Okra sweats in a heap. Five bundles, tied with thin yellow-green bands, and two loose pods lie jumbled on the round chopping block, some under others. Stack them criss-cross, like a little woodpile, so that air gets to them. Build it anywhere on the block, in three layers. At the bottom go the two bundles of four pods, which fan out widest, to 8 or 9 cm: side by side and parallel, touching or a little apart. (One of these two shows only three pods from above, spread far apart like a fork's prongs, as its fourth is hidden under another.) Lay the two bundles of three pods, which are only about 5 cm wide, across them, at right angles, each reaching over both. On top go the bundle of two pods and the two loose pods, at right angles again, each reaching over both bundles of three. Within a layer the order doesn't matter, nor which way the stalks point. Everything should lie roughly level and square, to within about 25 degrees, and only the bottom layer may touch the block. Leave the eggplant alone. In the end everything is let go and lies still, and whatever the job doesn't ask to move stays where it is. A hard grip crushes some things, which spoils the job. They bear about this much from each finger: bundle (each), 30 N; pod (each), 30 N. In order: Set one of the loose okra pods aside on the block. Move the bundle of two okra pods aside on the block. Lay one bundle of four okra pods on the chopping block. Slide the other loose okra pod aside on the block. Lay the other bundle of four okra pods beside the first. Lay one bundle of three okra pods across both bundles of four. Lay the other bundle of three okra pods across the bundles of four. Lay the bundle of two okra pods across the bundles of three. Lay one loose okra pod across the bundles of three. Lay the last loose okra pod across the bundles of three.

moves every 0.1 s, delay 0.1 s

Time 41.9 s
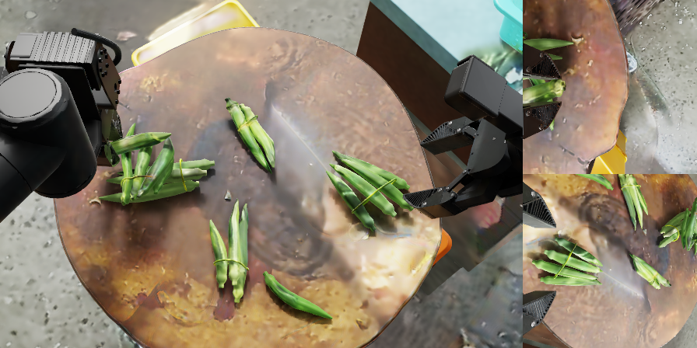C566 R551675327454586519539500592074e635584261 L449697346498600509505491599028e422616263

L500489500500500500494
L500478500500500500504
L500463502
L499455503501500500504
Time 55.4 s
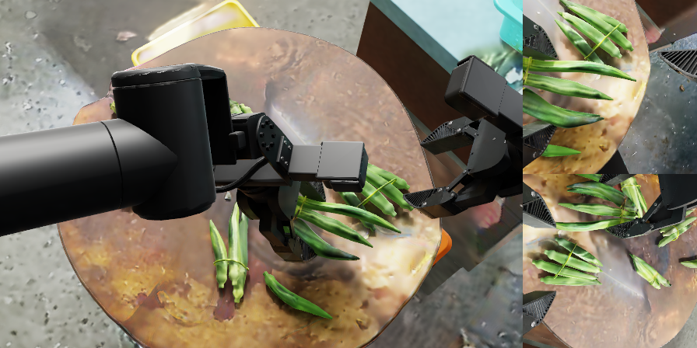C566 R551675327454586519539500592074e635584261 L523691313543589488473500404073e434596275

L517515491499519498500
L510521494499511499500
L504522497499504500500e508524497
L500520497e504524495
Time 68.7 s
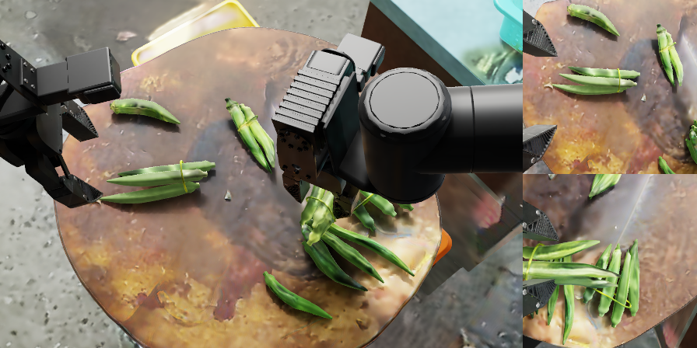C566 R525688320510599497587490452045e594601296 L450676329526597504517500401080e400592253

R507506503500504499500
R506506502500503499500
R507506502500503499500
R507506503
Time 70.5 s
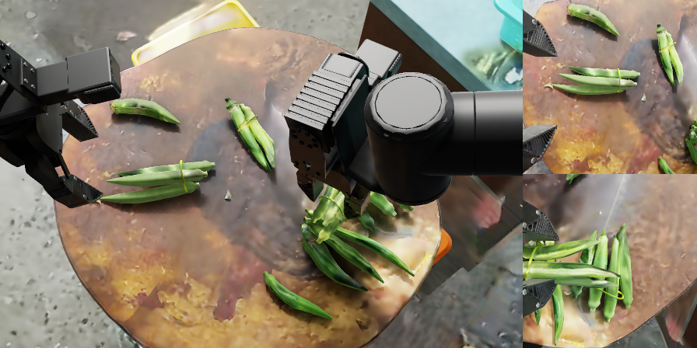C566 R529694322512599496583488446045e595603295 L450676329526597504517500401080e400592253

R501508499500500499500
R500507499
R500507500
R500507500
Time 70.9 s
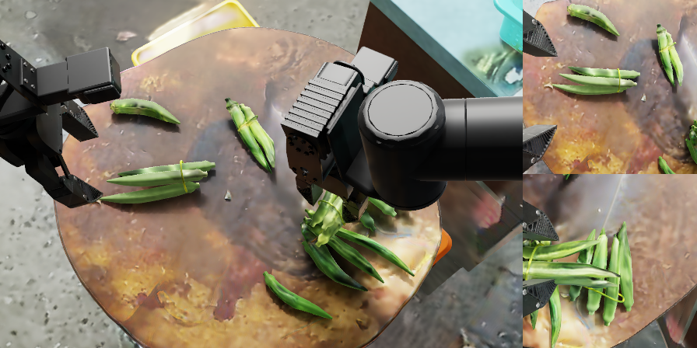C566 R529698322513599497583488446045e594604295 L450676329526597504517500401080e400592253

R500505499
R500502499
hold
hold
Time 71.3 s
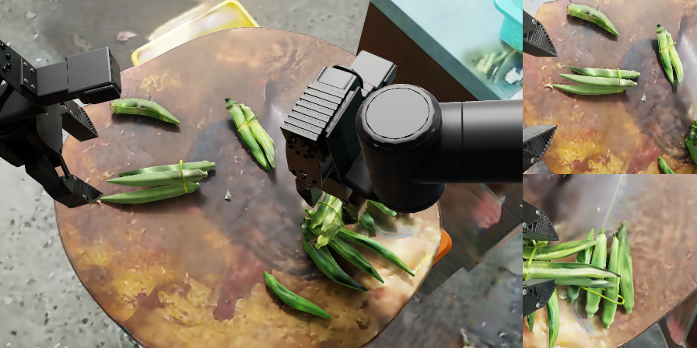C566 R529698322513599496583487446045e593605295 L450676329526597504517500401080e400592252

R500499500500500499516 L504502502501501496494
R500499500500500499516 L507504504501502492494
R498487501500500500513 L510508507501502487488
R498474501500500500505 L513510508502502483488
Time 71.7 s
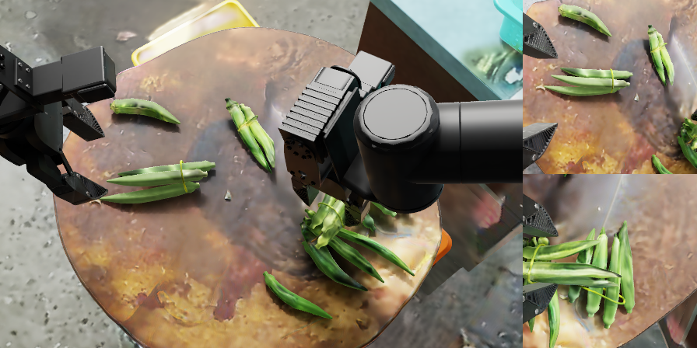C566 R529697321514599496583486446059e594604295 L454677331537593505513500401073e400595252

R504467504 L511512507502502484488
R512466506503500500500 L509513506501502486488
R515469507503500500500 L510512506500502488488
R522479507504500501500 L508521505500501491488
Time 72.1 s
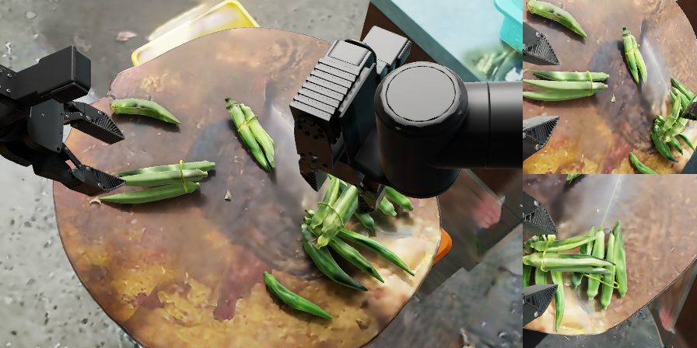C566 R533684323514599498583487446060e599599294 L458681334555583504510499400057e401603251

R531486509505500501500 L507529504500501492488
R536490508505500500500 L507533502500501492488
R521494504503500499500 L505520500500500496488
R521496504503500499500 L502508499499500499491
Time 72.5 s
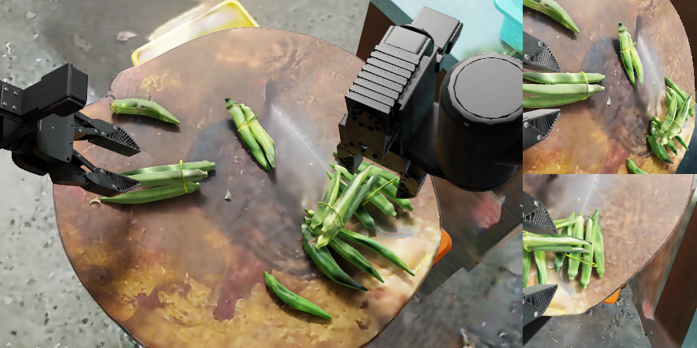C566 R544680326514599505583491445060e610595289 L460691335563578504508498400043e405609253

R529495506504500500500 L502500501500500499495
R537495508505500500500
R522497505503500500500
R522497504503500500500
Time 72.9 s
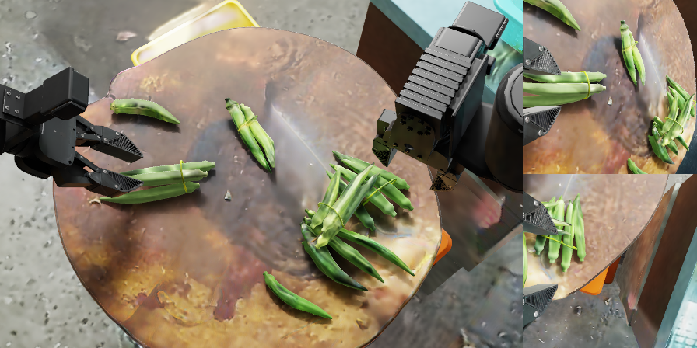C566 R556679328513598511584495446060e619593281 L460691335563577504508498400038e406610253

R529496506505500500500
R535496507505501499500
R522497504
R517497503502500500500
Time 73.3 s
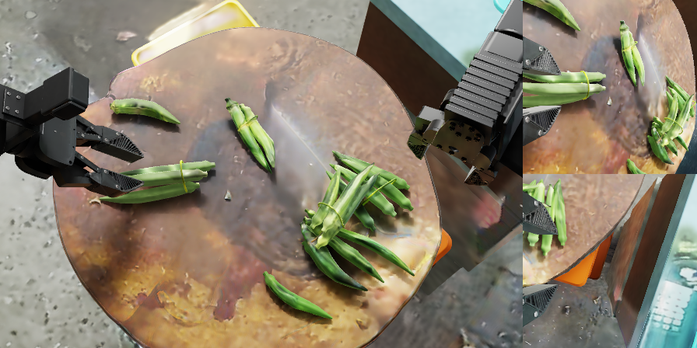C566 R566678330514598516584497445060e625591276 L460691335563577504508498400038e406610253

R517497504
R518497503502501500500
R514497503
R511498502502500500500
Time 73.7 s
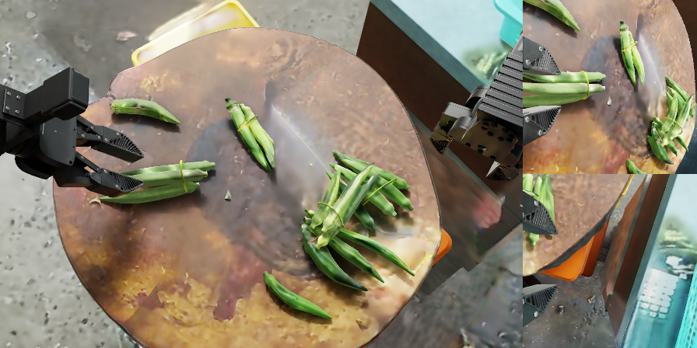C566 R572677331514597519584499445060e628590272 L460691335563577504508498400038e406610253

R509499502
R508499501
R507499501501500500500e503494496
R508498502
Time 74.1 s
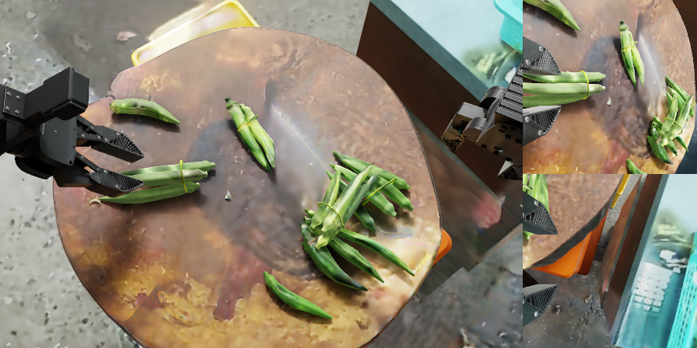C566 R575677332514597521584500446060e630589269 L460691335563577504508498400038e406610253

R508497502501500500500
R504498501
R503500500
hold
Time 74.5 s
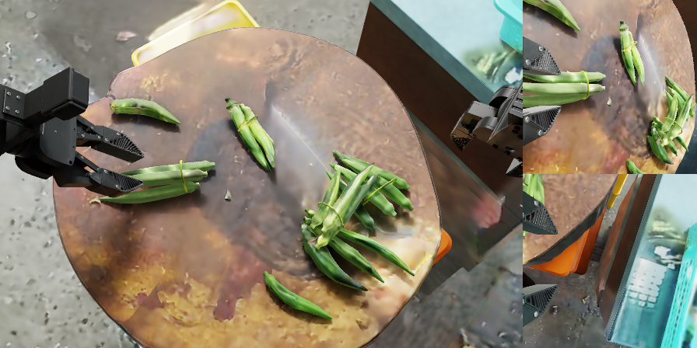C566 R577676332514597522584500446060e631588268 L460691335563577504508498400038e406610253

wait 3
L502502500
L504505500
L505506500
L504507500
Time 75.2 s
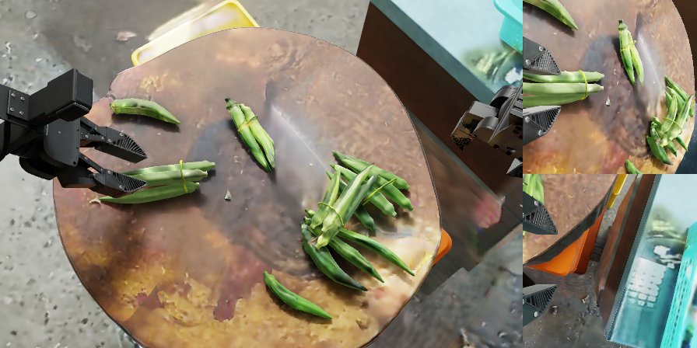C566 R577676332514597522584500446060e631588267 L462692335564577504508498400038e406611253

L503507500
L503507499
L503508500
L503508500
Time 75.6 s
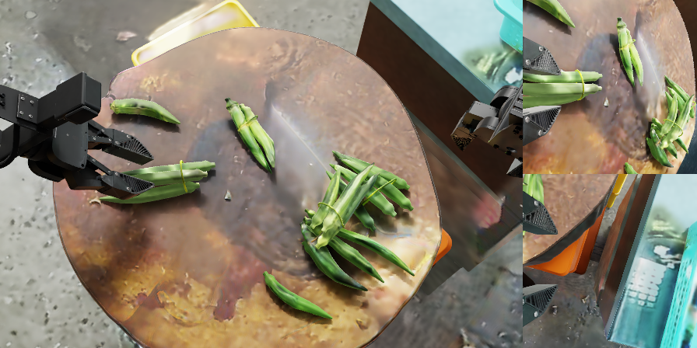C566 R577676332514597522584500446060e631588267 L464694335564577504508499400038e408612254

L503508499
L503508499500501500500
L504508499
L503508499
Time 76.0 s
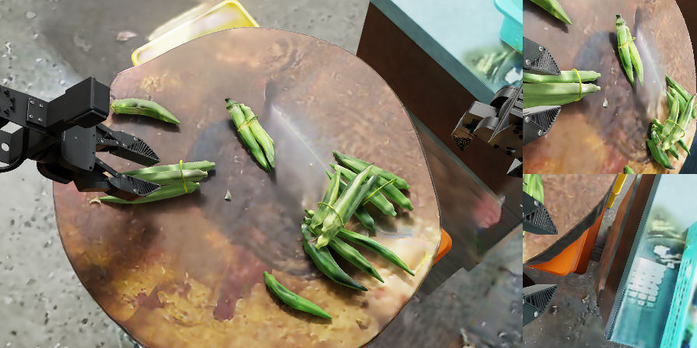C566 R577676332514597522584500446060e631588267 L466697335564576504508499400038e409614255

L503508499
L502506499
L500504499
L499502500
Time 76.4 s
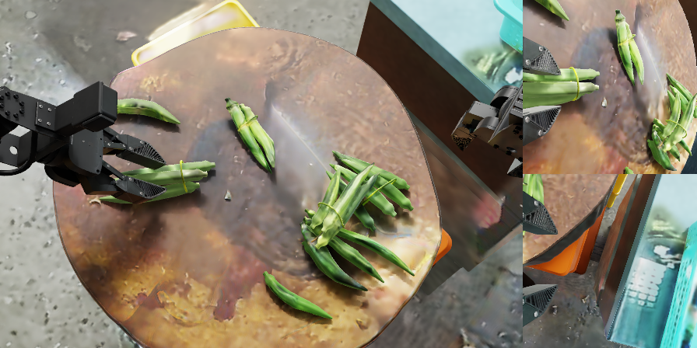C566 R577676332514597522584500446060e631588267 L467698335564576504508499400038e410614255

L498502499
L499502499
L499502499
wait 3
L499500500501500500494
L499500500501500500494
L500500499500500500488
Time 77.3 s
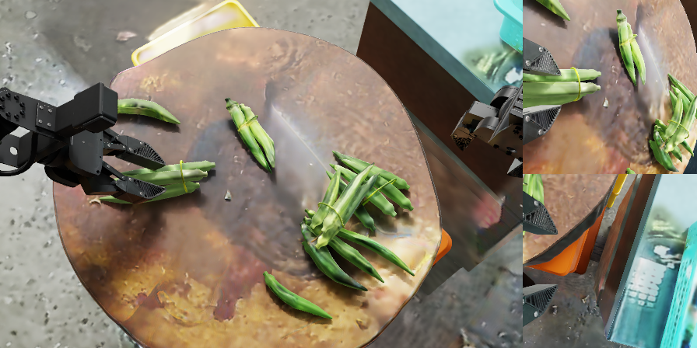C566 R577676332514597522584500446060e631588267 L467699335564577504508499400034e410614255

L501500500500500500488
L500500500500500500488
L500499500500500500488
L500499500500500500488
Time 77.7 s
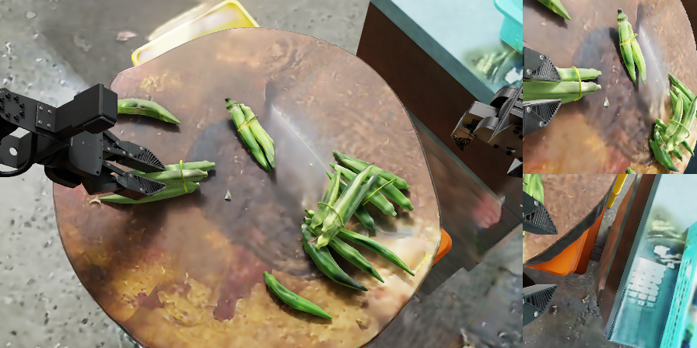C566 R577676332514597522584500446060e631588267 L467699335564577504508499400020e410614255

L500500500500500500489
L499500501500500500490
L499500501500500500494
L500500500500500500494
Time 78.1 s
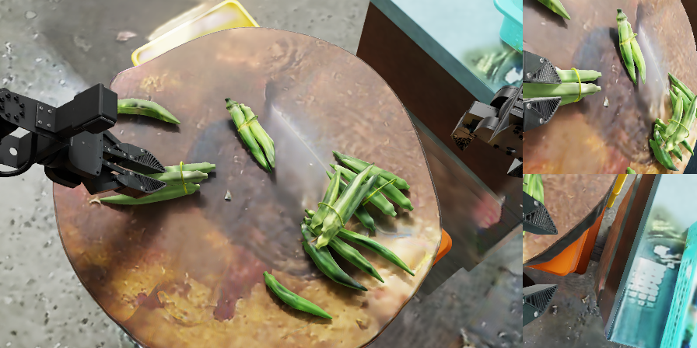C566 R577676332514597522584500446060e631588267 L467699335564577504507499400017e410614255

L500491500500500500494
L500482500500500500504
L500470501
L501464502
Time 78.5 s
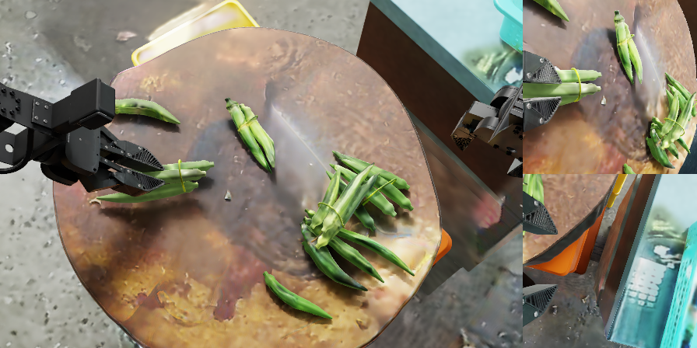C566 R577676332514597522584500446060e631588267 L466693334564577503508498400017e408612254

L501475503
L501490502
hold
hold
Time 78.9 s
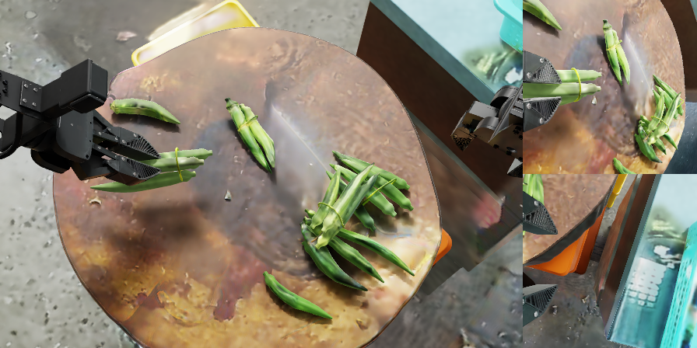C566 R577676332514597522584500446060e631588267 L466687335564577504507499400017e405608253

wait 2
L508490499501497500500
L515480497502495500500
L527481495503494500500
L533489494503491500500
L538494490502491500500
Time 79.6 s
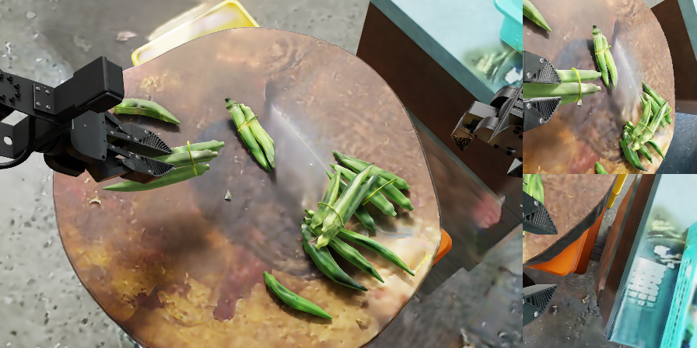C566 R577676332514597522584500446060e631588267 L475682333562577514519502402017e402606251

L524496492502495500500
L525498492502495500500
L529500493502490501500
L539499488502491500500
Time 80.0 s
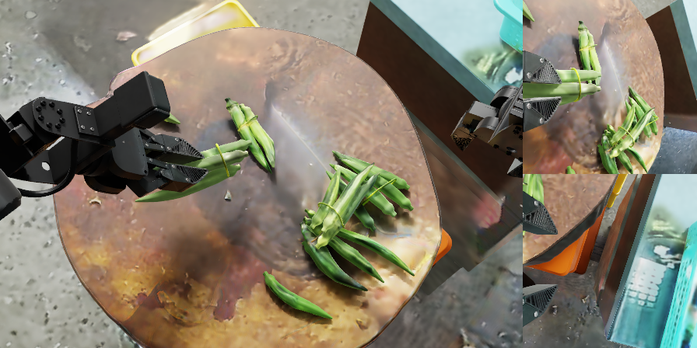C566 R577676332514597522584500446060e631588267 L488681330559577526533506406017e402608249

L527499492502495499500e506514500
L526500493502495500500e508517501
L531500494502491501500
L542498488502491500500
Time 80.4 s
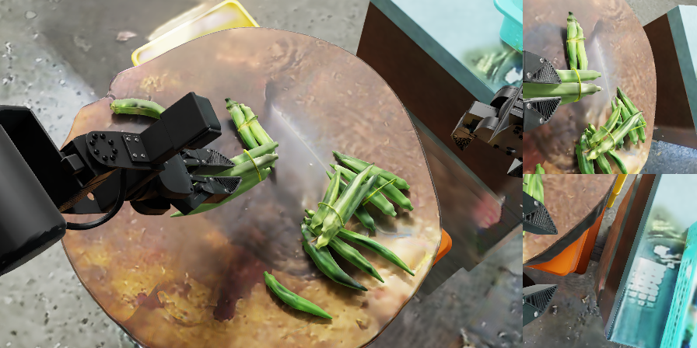C566 R577676332514597522584500446060e631588267 L498681327555577533543509410017e405613250

L526499493502495500500
L526500492501495499500
L529500494502490501500
L541499488502491500500
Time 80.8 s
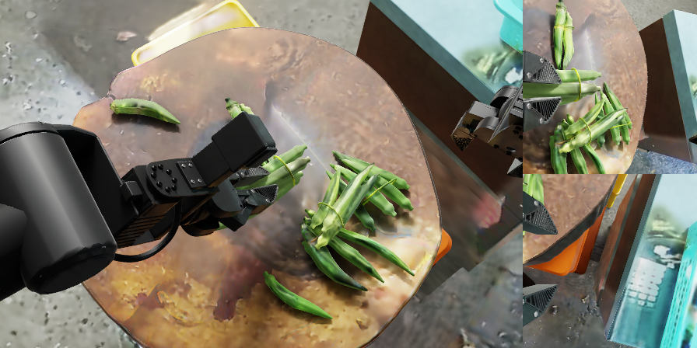C566 R577676332514597522584500446060e631588267 L508681324549576542553512416017e412620253

L528499493502495499500
L526500493501494500500
L529500494502490502500
L541500488501491500500e545533501
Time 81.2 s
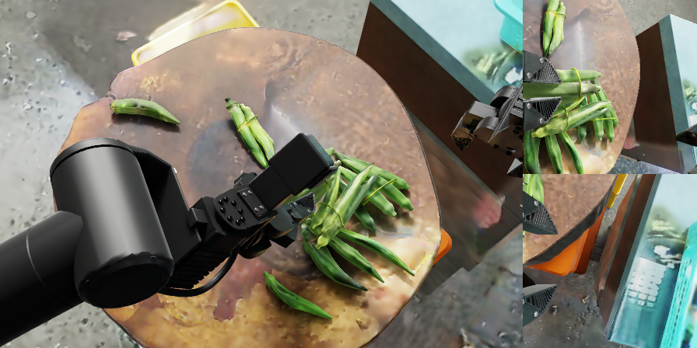C566 R577676332514597522584500446060e631588267 L522680321541575552564517425017e425631254

L526502492500494500500e530521499
L526504492500494499500
L528505495502490501500
L536507489501491501500
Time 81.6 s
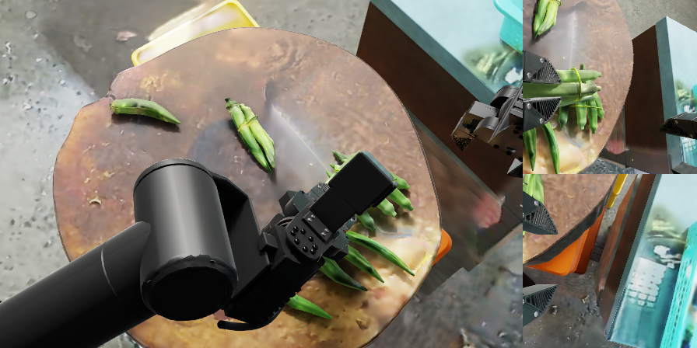C566 R577676332514597522584500446060e631588267 L531681319535574558571519433017e437638254

L526506491500494500500e526507502
L516513493499497500500e510501502
L507516499
L506515498500498501500
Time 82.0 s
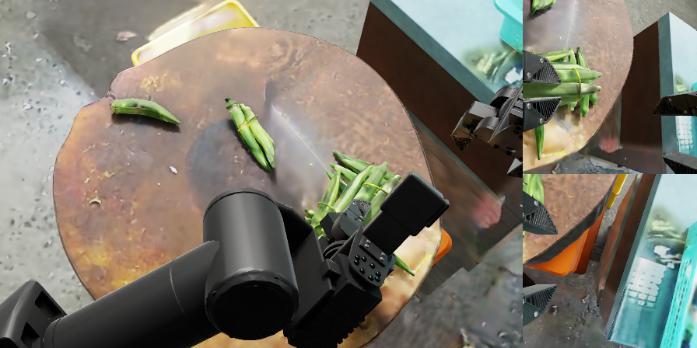C566 R577676332514597522584500446060e631588267 L538685316531574560575520437017e446642253

L506513498
L506511497
L504509498500499500500e500498503
L504508498e499497503
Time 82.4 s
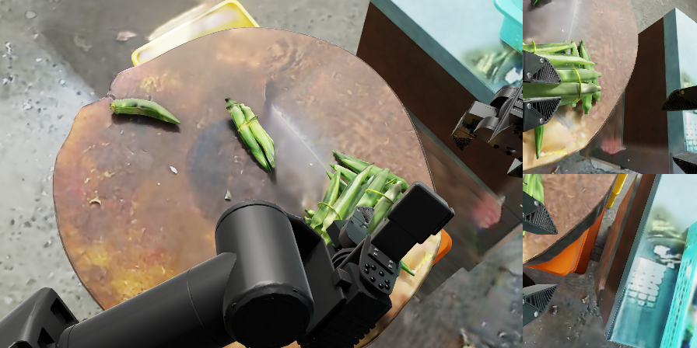C566 R577676332514597522584500446060e631588267 L541689315530574560577519439017e447642253

L501508500
L501508500501499501500
L502507500
L503505498
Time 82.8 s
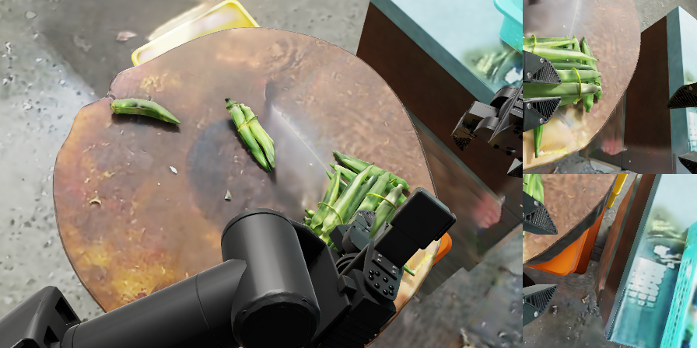C566 R577676332514597522584500446060e631588267 L541692316528574562577521440018e447642253

L502503498
L501502498
L501502498
L501501499
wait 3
R487501504501496499494 L500500499500500500516
R474502508501491499494 L500500499500500500516
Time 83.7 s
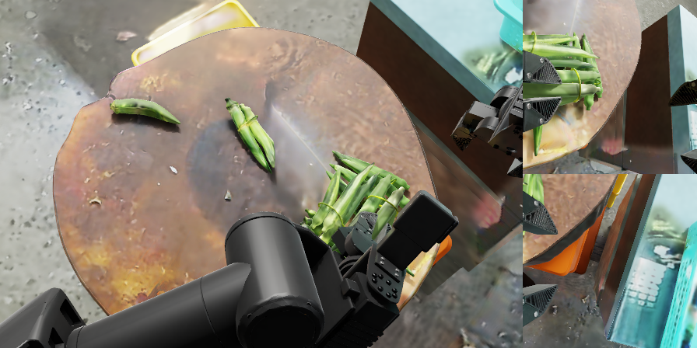C566 R576676333514596523585500447059e630588269 L541692315528574561577521440020e448642253

R466503509501488500494 L498492495500500500513
R465503510501488500500 L496485492500500500505
R464503510501488500500 L495481492
R476501508501492500500 L496487496e493495504
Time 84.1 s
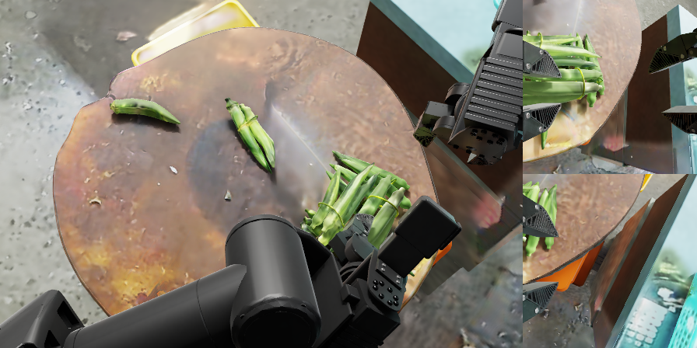C566 R562677337510596526593500463054e624589277 L540688312528574561577521439032e446642253

R476501508501492500500 L486487494499499500500e486493504
R469502510501489500500 L474484490497499502500
R463502511501487500500 L471480489497500501500
R476500508501492500500 L481485496
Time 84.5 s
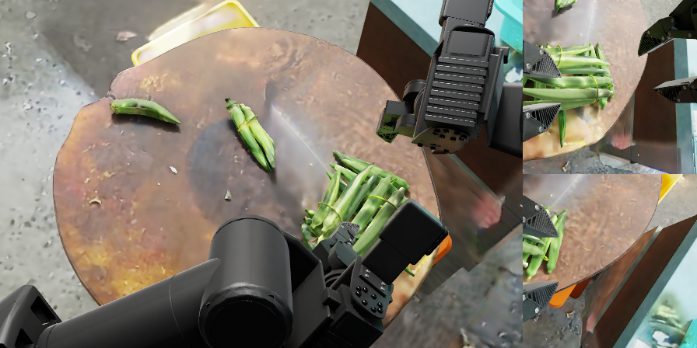C566 R551678340506596528597500477054e617589284 L533683307528578557576518438032e441641253

R476500508501493500500 L477491498497499501500
R470502510502490500500 L469493494494499501500
R463502510502488501500 L462491498495499501500e468482503
R475501507501492500500 L473493500497499501500e474481505
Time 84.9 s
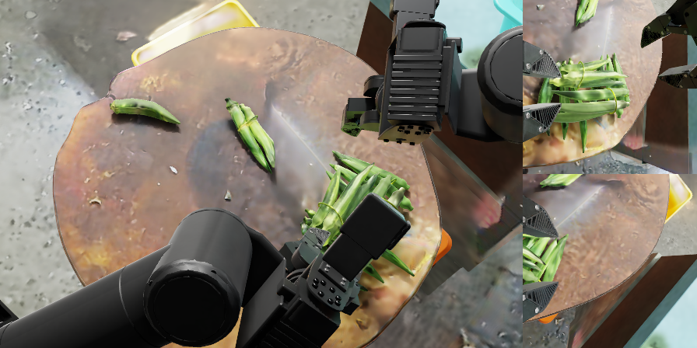C566 R540679344502595530599501490054e610589289 L522681304527582550576514437032e432638252

R476501508501492500500 L473494500497500502500
R469501510501489500500 L469496494495501502500
R464502510501488500500 L462494497495499502500
R475501508501492500500e482506508 L473494499496499501500
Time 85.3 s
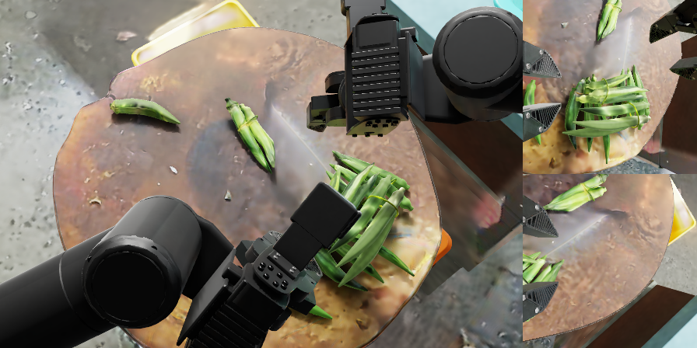C566 R527680348498595531600501506054e600590295 L508679301524587543576511436032e421630253

R476502507501492500500e482507507 L473495500496500502500e478479501
R469504508500490501500 L468495496495500502500e474475499
R464503509501488501500 L461494497495500503500
R476501508501492500500 L474496498496500502500
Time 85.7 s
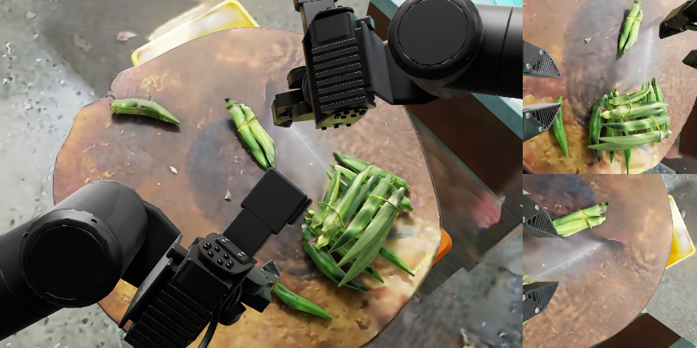C566 R517681352493595532598501519054e592591298 L497678299523591536575507434032e413624252

R476505507501492500500 L473495500497499502500
R471509508501490500500 L468495496495500502500
R468511507501489500500 L463495497494500502500e479477493
R477508506500493500500e478508503 L473495499496500501500e484479495
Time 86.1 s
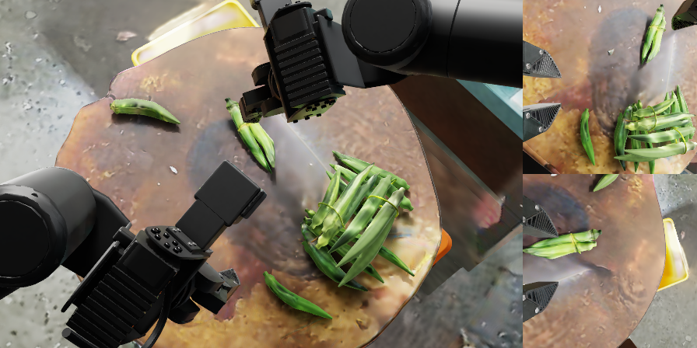C566 R506683355488594532595501532054e583592301 L486677297521594528574503433032e407618249

R487513503500496500500e486511501 L476496500498500502500
R491517502500497501500 L479497498497500502500
R493517499 L480497499497500501500
R494514500500498500500 L484497500498500501500
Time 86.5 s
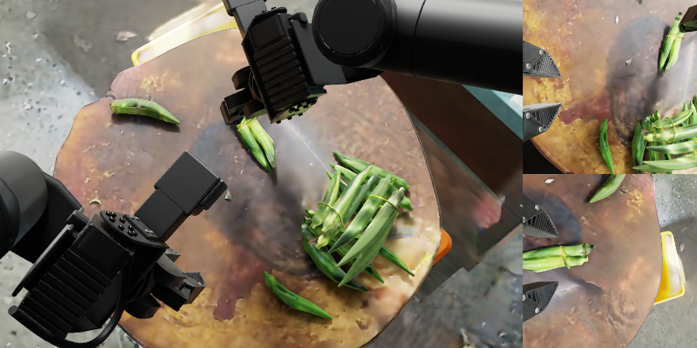C566 R502688357486594531593501536054e577594301 L478677296519595522573501432032e402612248

R494512500 L486497501e492484499
R496510500 L490497501499500501500e493483499
R497509499500499500500 L489497501
R497508499 L491498500499500501500
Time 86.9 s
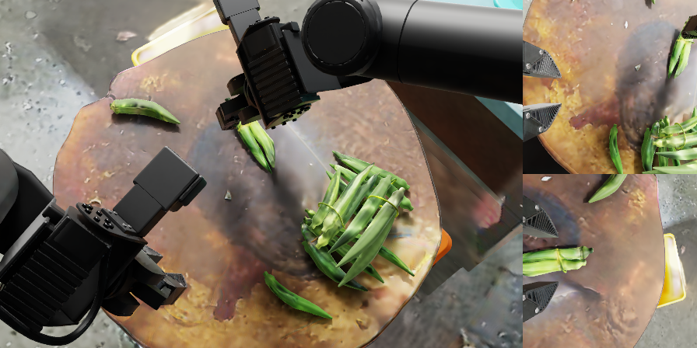C566 R500692357486594532592501538054e574596301 L473676295518596521573501432032e400608247

R497508500499499500500 L491498500
R496507500 L492498501499500500500
R497505500 L494498502e496486500
R498504499 L496498504e496487501
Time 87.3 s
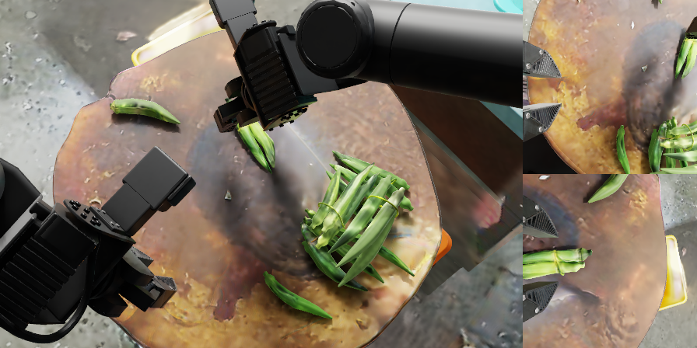C566 R499694358485594531592502539054e573597301 L471676295518597518573499432032e399606246

R499502499 L496497503
R500502498 L498499501
R499502498
hold
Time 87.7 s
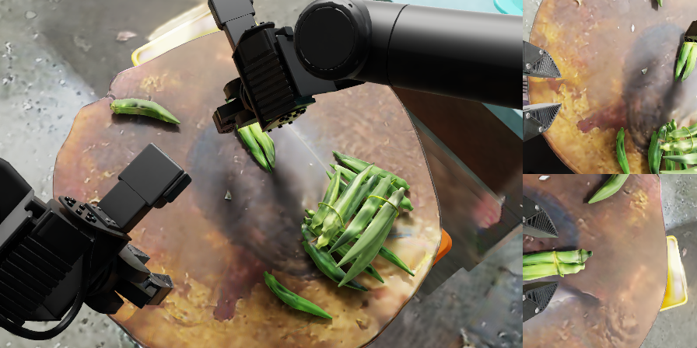C566 R499695357485594531592502539054e572597301 L470676295518597519573500432032e398604246

hold
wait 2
R500503501
R499505502
R499507502
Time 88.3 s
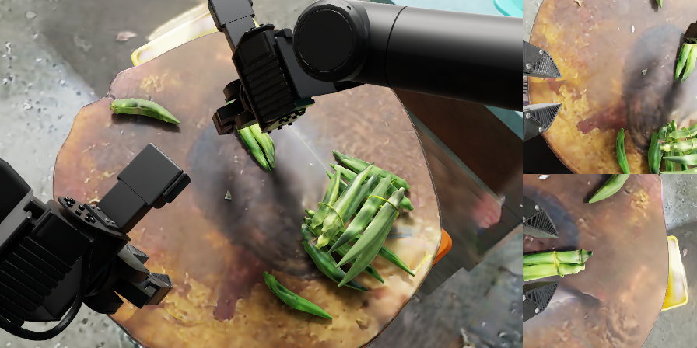C566 R499696358485594531592502539054e572598301 L470676295518597519573500432032e398604246

R498507502
R499508502
R499507501
R499507501
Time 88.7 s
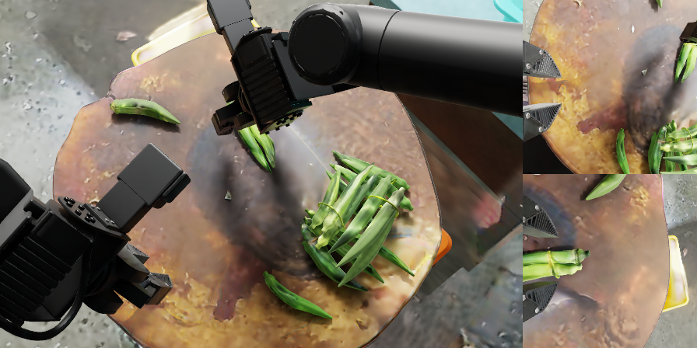C566 R498699359485594531592502539054e570599301 L470676295518597519573500432032e398604246

R499507502
R499508502
R499508501
R499507501
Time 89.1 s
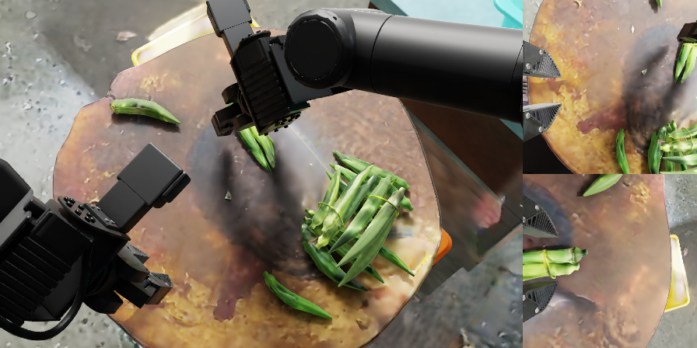C566 R498702360485594531592502539054e567601301 L470676295518597519573500432032e398604246

R499507501
R499507501
R499506500
R500503500
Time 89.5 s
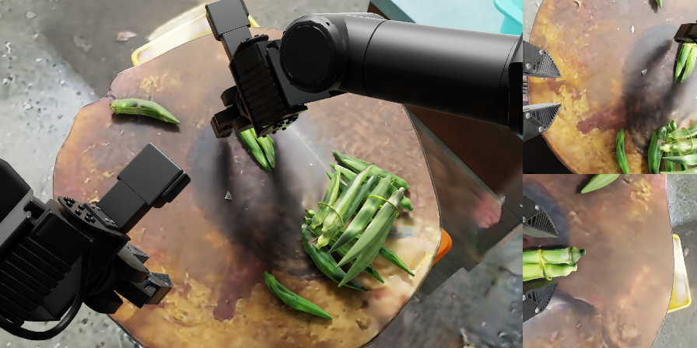C566 R497704360485594531592502539054e566602301 L470676295518597519573500432032e398604246

hold
hold
hold
R500500499500499500494
R500500500500499500494
